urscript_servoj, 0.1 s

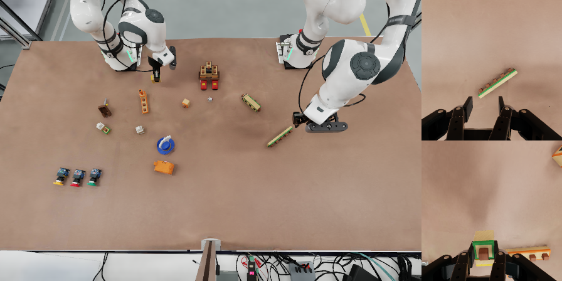R joints 101 -13 -44 -164 -30 140 -13, 162 -286 78, 4 -25 -97, 99 15 1, 32. L joints -44 1 27 -130 0 131 -17, 502 388 203, 0 -1 -100, 2 -100 1, 46. Camera 826 28 928, -33 -2 -94, 0 100 -2
servoj([1.7696, -0.2244, -0.7718, -2.8698, -0.5315, 2.4416, -0.2212]) # right
rq_move(164) # right
servoj([-0.7684, 0.0206, 0.4736, -2.2665, 0.0012, 2.2892, -0.2911]) # left
rq_move(123) # left

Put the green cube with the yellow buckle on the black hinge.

servoj([1.7704, -0.2275, -0.7728, -2.8719, -0.5330, 2.4423, -0.2204]) # right
rq_move(254) # right
rq_move(125) # left
